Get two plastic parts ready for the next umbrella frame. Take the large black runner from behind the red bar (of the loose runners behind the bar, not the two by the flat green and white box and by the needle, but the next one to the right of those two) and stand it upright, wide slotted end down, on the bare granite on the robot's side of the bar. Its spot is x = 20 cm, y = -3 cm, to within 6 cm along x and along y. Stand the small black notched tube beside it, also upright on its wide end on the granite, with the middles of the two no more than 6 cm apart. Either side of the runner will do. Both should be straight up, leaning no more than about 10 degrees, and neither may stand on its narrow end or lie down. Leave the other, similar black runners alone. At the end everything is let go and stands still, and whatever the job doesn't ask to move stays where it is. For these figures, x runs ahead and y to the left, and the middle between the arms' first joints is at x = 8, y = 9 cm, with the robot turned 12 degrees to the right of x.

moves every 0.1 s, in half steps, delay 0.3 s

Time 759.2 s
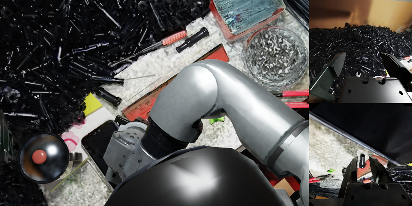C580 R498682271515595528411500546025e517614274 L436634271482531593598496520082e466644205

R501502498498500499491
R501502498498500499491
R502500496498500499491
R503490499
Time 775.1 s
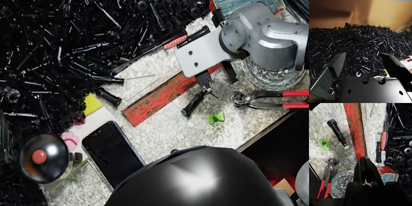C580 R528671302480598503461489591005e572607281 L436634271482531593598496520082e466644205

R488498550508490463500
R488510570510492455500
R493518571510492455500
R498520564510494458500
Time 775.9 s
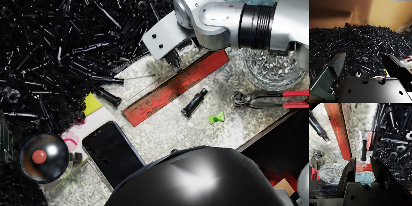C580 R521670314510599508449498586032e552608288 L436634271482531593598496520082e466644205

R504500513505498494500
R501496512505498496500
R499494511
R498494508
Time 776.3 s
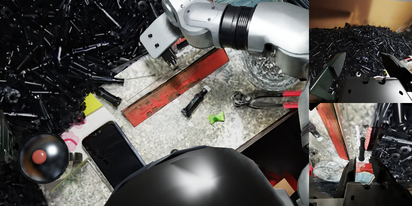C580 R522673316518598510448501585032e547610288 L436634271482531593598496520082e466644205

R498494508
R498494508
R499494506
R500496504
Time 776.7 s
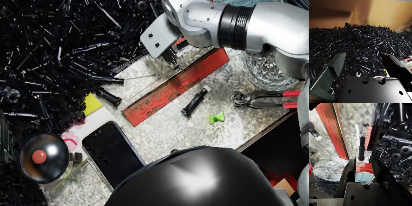C580 R522674317519598510448502585032e547610288 L436634271482531593598496520082e466644205

hold
hold
hold
hold
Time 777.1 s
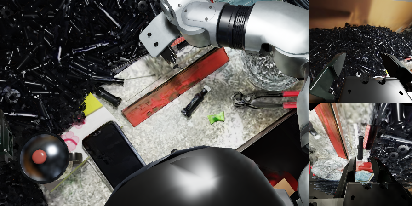C580 R522673318520597511447501585032e546609288 L436634271482531593598496520082e466644205

R503504499500502500495
R505510498501502498495
R507512499
R513516498502502496500
R514518498
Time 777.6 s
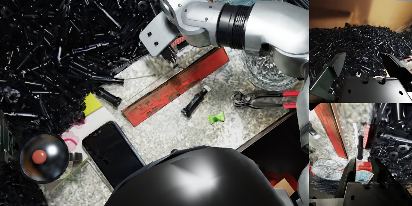C580 R522673318520597512448501585030e546609288 L436634271482531593598496520082e466644205

R510514498
R506514497499500497500
R508516497
R509520496
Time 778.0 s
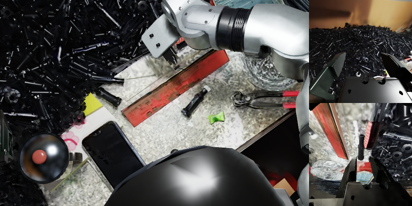C580 R523675318521597512449500586028e546610288 L436634271482531593598496520082e466644205

R508520497
R506520497
R506516497
R506516497
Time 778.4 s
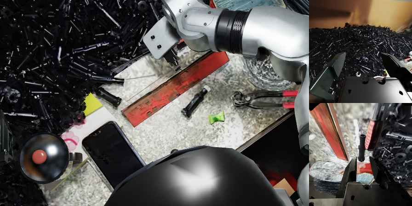C580 R524677318522597513449501586028e546611287 L436634271482531593598496520082e466644205

R506516497
R505520496
R504520497
R504520497
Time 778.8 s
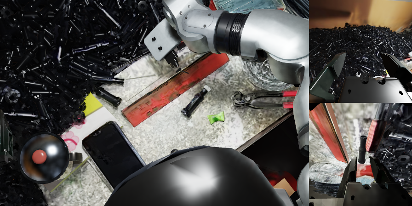C580 R524679318522597513449500586028e545613287 L436634271482531593598496520082e466644205

R506516497
R506512497
R506508497
R505506496
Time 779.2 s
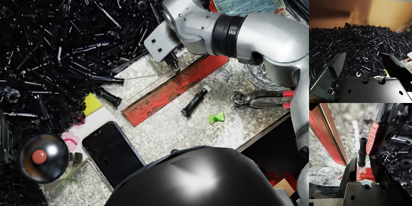C580 R524681318522597513449500586028e544614286 L436634271482531593598496520082e466644205

R505506496
R505506496
R504504497
R501502498
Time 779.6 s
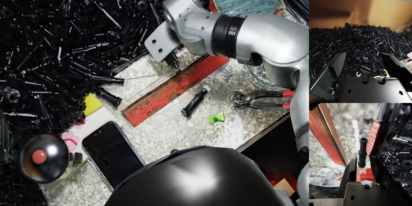C580 R524681318522597513449500586028e544614286 L436634271482531593598496520082e466644205

R501502498
hold
R500502500501500498472
R502502501501502498472
R501502498500502500485
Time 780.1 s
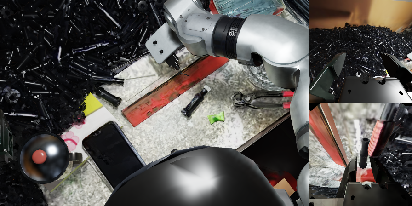C580 R525682318522597512449501586028e544615286 L436634271482531593598496520082e466644205

R501500498500502500488
R501500498500500500488
R503502499500502500488
hold
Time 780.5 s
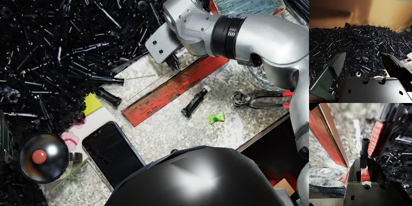C580 R525682318523597513449501586014e544615286 L436634271482531593598496520082e466644205

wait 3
R503494495
R506488492
R507470483
R505454478500498504490
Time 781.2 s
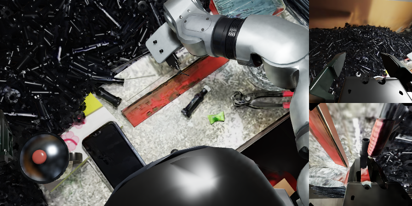C580 R525682318523596513449500586014e545614286 L436634271482531593598496520082e466644205

R501444462498500517490
R494440452495502531490
R481446436490506549490
R475454426484508561490
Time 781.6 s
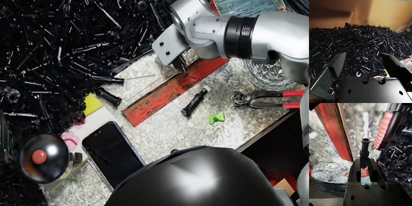C580 R528678315523597512451501587014e551612287 L436634271482531593598496520082e466644205

R466460422482508569490
R459460422482506574490
R452462423485502576490
R451464425486504574490
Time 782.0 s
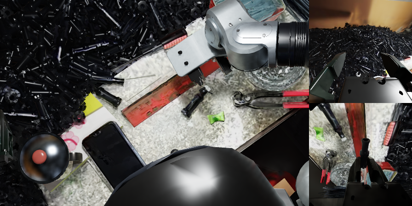C580 R531672303499600503458496590014e567608284 L436634271482531593598496520082e466644205

R447468428486508574490
R449472429486512574490e551504436
R454476436486518574490e543514434
R459478445487524572490
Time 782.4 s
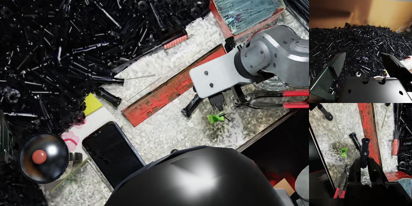C580 R528670288461592493466493594014e582607273 L436634271482531593598496520082e466644205

R467480456489530569490
R475486453488534566490
R482494457491532561490
R488502458492530554490
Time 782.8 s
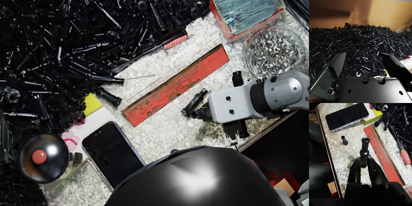C580 R523670275428569491483494598014e589610261 L436634271482531593598496520082e466644205

R493510462495524545490
R495516466494520537490
R499520472497510523490
R501524476498504512490
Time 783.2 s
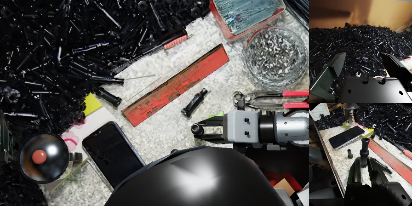C580 R519670268408540506506498600014e590619249 L436634271482531593598496520082e466644205

R503520481
R499514484499498506490
R500506487
R500500487
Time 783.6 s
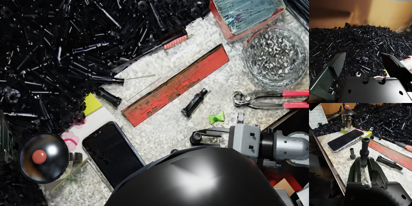C580 R519675265405528514514500599014e586626243 L436634271482531593598496520082e466644205

R499496488
R497496489
R497496489
R498496487
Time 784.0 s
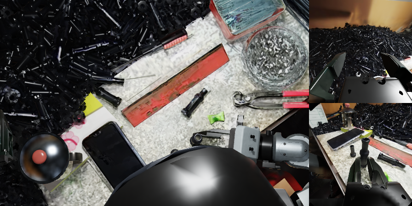C580 R519676265405527514514500599014e585628243 L436634271482531593598496520082e466644205

R497494492
R497496494
R500498496
hold
hold
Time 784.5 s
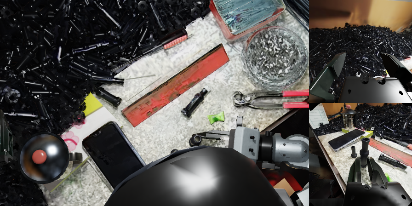C580 R519676264404526513513500599014e585628243 L436634271482531593598496520082e466644205

hold
hold
R500504500
R500508500
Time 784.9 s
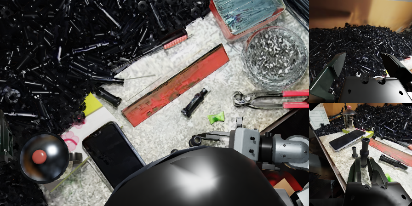C580 R519676264404525513513501599014e585629243 L436634271482531593598496520082e466644205

R500512500
R500512500
R499510502
R502512501
R502514501
R502516501
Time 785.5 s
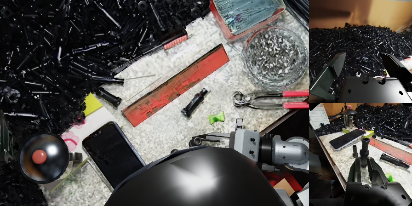C580 R519676263404525513513501599014e584629242 L436634271482531593598496520082e466644205

R502518501
R500500500500500500490
hold
hold
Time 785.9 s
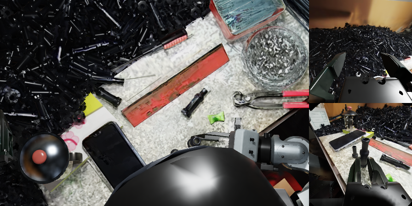C580 R518676264403523513513500599014e583630242 L436634271482531593598496520082e466644205

hold
hold
hold
hold
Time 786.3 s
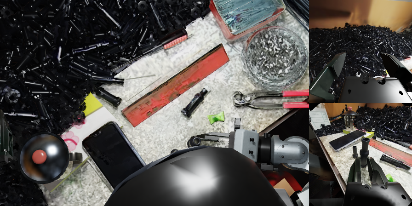C580 R518676264403523512513500599014e583630242 L436634271482531593598496520082e466644205

hold
R499502502500500500524
R499502502500500500524
R499502502500500500518
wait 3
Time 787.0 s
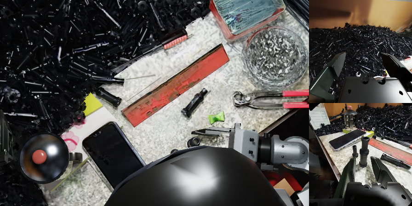C580 R519677264404523512513501599034e583630242 L436634271482531593598496520082e466644205

hold
R507494499
R515488497
R533470497
R545456496
R546442499
R538434500
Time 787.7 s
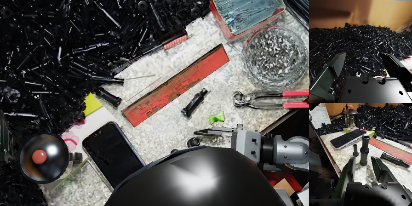C580 R520676263404524511512500599035e584629242 L436634271482531593598496520082e466644205

R523440503
R511450506502504505500
R502470505
R502486505
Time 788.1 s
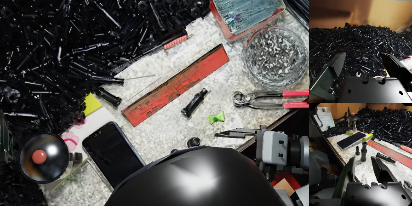C580 R529668261404525510511501599035e590620242 L436634271482531593598496520082e466644205

R500496504
R501496503
R501498503
hold
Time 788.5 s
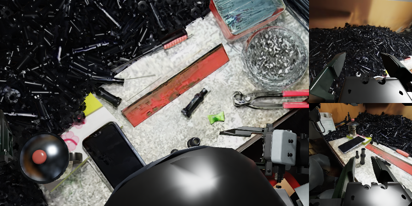C580 R529663262403523512512500599035e592616242 L436634271482531593598496520082e466644205

hold
hold
hold
hold
hold
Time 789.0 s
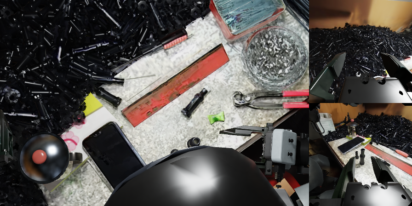C580 R529663262403523512513500599035e592616242 L436634271482531593598496520082e466644205

hold
hold
hold
hold
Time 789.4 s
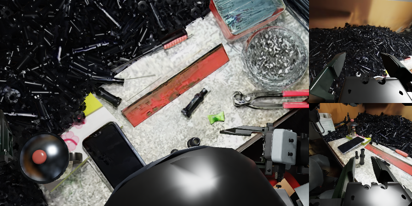C580 R529663262403523512513500599035e592616242 L436634271482531593598496520082e466644205

hold
hold
hold
hold
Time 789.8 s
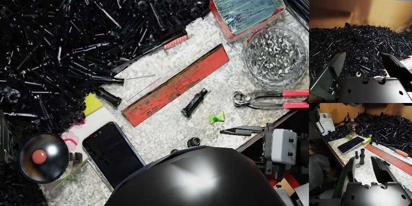C580 R529663262403523512513500599035e592616242 L436634271482531593598496520082e466644205

hold
hold
hold
hold
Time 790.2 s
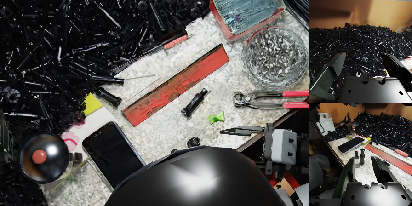C580 R529663262403523512513500599035e592616242 L436634271482531593598496520082e466644205

done
